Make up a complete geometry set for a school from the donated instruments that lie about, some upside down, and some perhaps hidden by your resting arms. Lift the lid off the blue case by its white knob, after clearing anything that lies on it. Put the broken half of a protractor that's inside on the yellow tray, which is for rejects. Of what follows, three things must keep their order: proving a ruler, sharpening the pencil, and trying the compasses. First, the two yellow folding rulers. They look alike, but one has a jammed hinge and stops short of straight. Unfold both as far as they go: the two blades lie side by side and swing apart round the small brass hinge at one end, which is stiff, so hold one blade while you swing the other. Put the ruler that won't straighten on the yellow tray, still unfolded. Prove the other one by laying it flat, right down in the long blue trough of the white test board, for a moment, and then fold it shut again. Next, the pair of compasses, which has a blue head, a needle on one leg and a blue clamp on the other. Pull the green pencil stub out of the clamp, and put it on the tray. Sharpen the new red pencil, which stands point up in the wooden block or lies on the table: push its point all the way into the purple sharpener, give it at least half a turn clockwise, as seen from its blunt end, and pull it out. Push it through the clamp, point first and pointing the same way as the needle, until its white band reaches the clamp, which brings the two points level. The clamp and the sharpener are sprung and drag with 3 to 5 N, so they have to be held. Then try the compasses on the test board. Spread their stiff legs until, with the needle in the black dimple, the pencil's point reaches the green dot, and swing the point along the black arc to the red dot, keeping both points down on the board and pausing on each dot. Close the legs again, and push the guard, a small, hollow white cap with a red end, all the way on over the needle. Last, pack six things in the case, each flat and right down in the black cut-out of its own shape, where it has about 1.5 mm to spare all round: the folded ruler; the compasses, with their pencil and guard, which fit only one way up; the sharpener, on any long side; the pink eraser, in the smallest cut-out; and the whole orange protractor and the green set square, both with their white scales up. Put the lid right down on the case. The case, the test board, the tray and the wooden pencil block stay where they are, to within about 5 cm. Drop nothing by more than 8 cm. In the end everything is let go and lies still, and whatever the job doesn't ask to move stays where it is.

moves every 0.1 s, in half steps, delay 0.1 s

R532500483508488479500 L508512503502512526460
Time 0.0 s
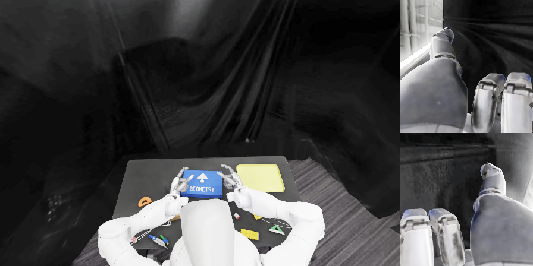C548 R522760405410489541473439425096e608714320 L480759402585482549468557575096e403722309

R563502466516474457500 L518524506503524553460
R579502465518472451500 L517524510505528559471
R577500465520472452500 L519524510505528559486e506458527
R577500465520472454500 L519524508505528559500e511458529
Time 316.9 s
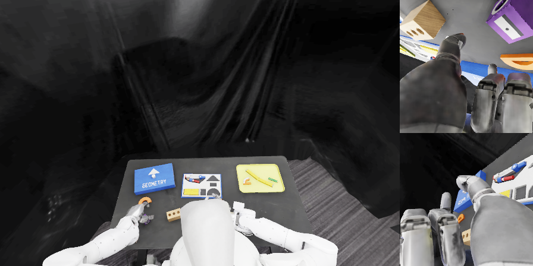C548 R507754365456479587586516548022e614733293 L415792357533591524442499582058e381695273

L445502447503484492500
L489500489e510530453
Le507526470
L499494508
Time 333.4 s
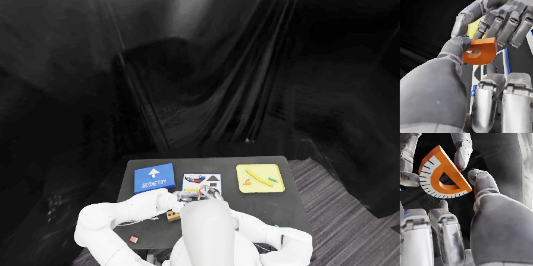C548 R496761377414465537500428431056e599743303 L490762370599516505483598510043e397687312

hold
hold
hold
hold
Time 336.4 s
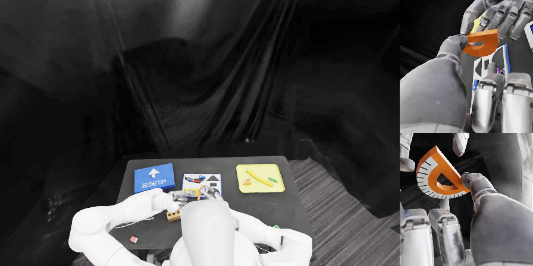C548 R496761377414464537500428431037e599743302 L483761370599516505483598510052e394686307

R514532517524472452490e527458531 L496500500
R520536522527470446490
R520536520529468444490
R520534520529468444490
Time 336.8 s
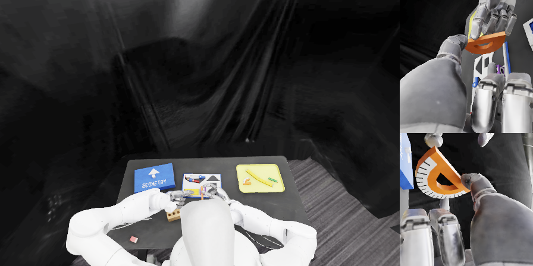C548 R498768380401492514493442419036e602735309 L481760370599516505483598510052e393686306

R518534522527470446490 L502502498
R518534522527470446490
R518534522529468446490
R518534520529468446490
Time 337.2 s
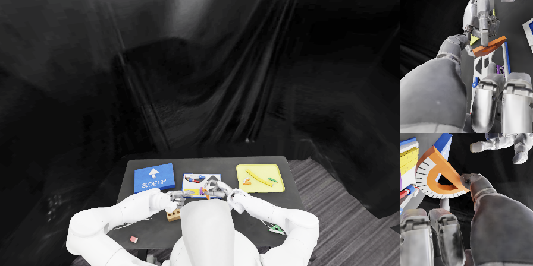C548 R502776384406533493494464407036e604725317 L482760370599516505483598510052e393686306

R516534520527468446490 L502502500
R516534520527468446490
R514534519529470446490
R514534519529470446490 L502500500
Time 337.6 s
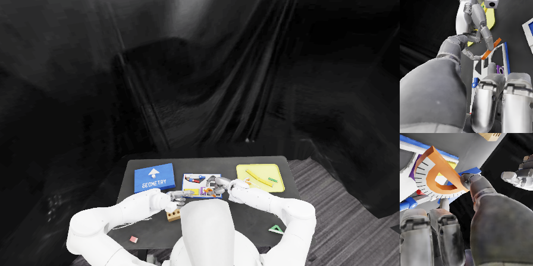C548 R506785389431571484507485401035e600717325 L482761370599516505483598510052e393686306

R514534519527468446490 Le505492507
R513536517525470450490 Le505492507
R511534517524474456490 L502498500
R507544509514486475490 L502500500
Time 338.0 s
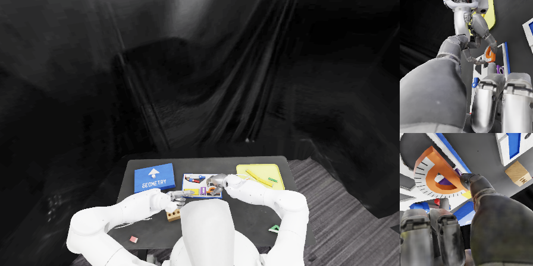C548 R510793392468594489527498404035e593712332 L482761370599516505483598510052e394685307

R502552502505496492490
R500532498
R498506500
hold
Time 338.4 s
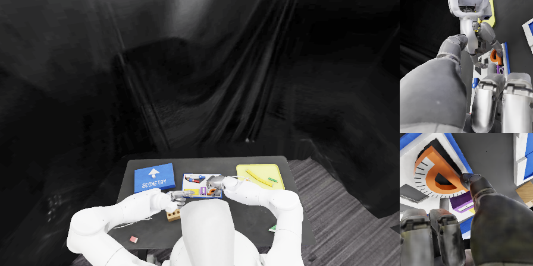C548 R510800393476597492531500405035e589714334 L482761370599516505483598510052e394685307

hold
hold
R496502498500502500490
R496504496502504500490
R496504496504506500490
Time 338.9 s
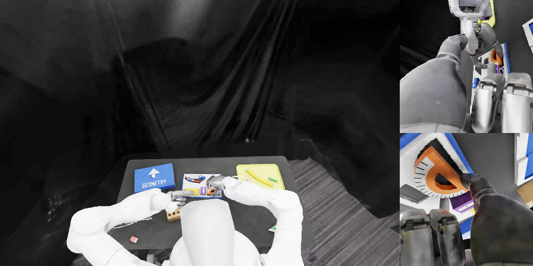C548 R510801393476597493530501405035e589714334 L482761370599516505483598510052e394685307

R498504498504506500490
R500504498
R502506500
R502506500
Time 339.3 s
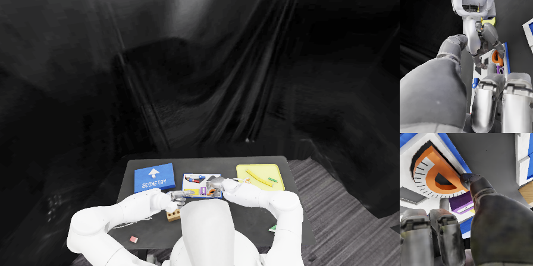C548 R510801393475597496527503404035e589715333 L482761370599516505483598510052e394685307

hold
hold
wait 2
R500500500500500500517
R500500500498500500517
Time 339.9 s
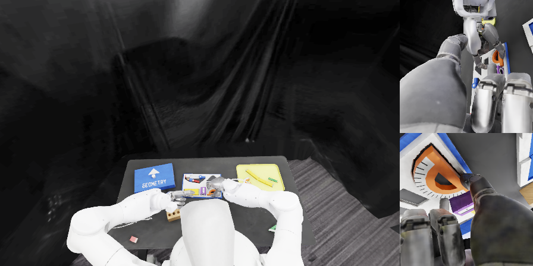C548 R510802393475597496527503404035e589715333 L482761370599516505483598510052e394685307

R500500500498500500515
hold
hold
hold
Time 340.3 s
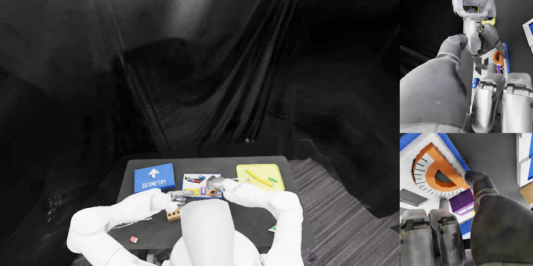C548 R510802393475597495527502404046e589715333 L482761370599516505483598510052e394685307

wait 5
R500484500
R500470500
R521460492502504498500
R542456478500508498500
R576476463501512494500
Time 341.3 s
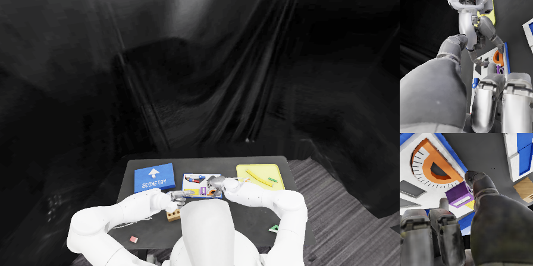C548 R512795390476597495526502403046e594711331 L482761370599516505483598510052e394685307

R597496447501516492500
R606502443499518492500
R606502443499518492500
R604502441501518492500
